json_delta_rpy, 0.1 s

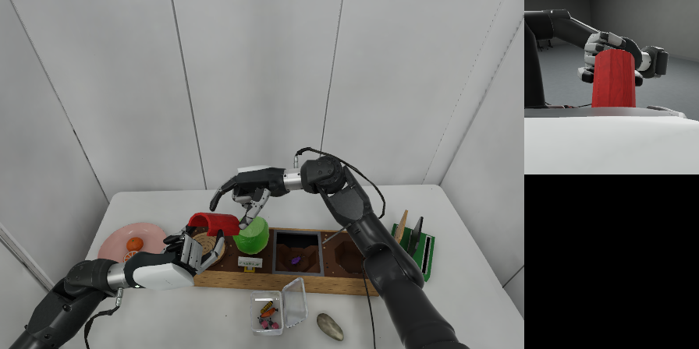R 467 104 300, -80 60 -10, 60 80 -2, 71, tips -63 107 176, -56 200 165, -41 122 106, -58 127 97, -85 124 93. L 417 147 312, 88 -47 11, -48 -87 14, 57, tips -4 114 189, -5 191 182, 5 124 115, 24 129 113, 45 130 116. Camera 13 36 834, 74 -1 -68, -2 -100 -1

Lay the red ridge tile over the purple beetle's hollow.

{"right": {"position": {"x": -3.6, "y": 3.3, "z": 0.4}, "rotation": {"roll": 0.3, "pitch": -0.1, "yaw": -0.3}, "grip": 0.81}, "left": {"grip": 0.12}}
